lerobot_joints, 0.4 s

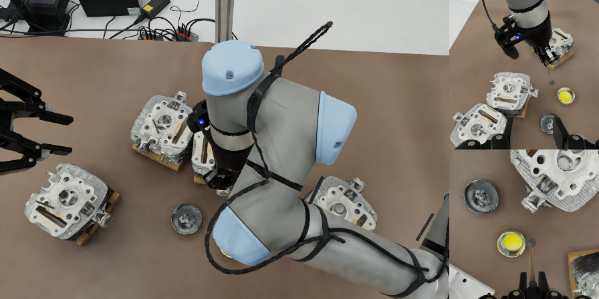R joints 37 -34 103 -130 119 23, 387 -65 263, -18 -11 -98, 59 -81 -2, 15. L joints -58 -108 -135 -111 -135 2, 382 196 473, 18 -65 -74, -98 -16 -10, 44. Camera 210 -29 846, 40 -1 -92, 4 -100 3
{"right_j1.pos": 36.6, "right_j2.pos": -34.1, "right_j3.pos": 103.2, "right_j4.pos": -129.7, "right_j5.pos": 119.3, "right_j6.pos": 23.2, "right_grip.pos": 17, "left_j1.pos": -57.7, "left_j2.pos": -108.4, "left_j3.pos": -135.5, "left_j4.pos": -110.8, "left_j5.pos": -134.7, "left_j6.pos": 2.5, "left_grip.pos": 51}

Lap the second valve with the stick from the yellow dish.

{"right_j1.pos": 23.0, "right_j2.pos": -48.7, "right_j3.pos": 118.8, "right_j4.pos": -115.4, "right_j5.pos": 105.1, "right_j6.pos": 6.3, "right_grip.pos": 0, "left_j1.pos": -57.7, "left_j2.pos": -108.4, "left_j3.pos": -135.5, "left_j4.pos": -110.8, "left_j5.pos": -134.7, "left_j6.pos": 2.5, "left_grip.pos": 50}
